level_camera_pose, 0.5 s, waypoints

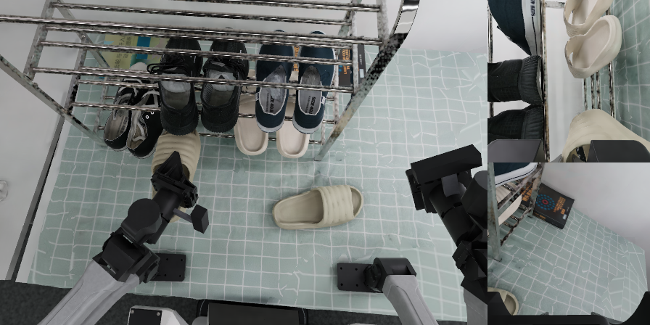R 379 633 162, 7 59 81, 89 -40 22, 49. L -162 719 236, 43 23 87, -5 97 -23, 9. Camera 915, 0 96 30, 100 0 0
R595658290507559581589460522049 L460680309543523587495597477009

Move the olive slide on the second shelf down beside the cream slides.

R595658291506559581589460522049 L467680318539509592497600491000
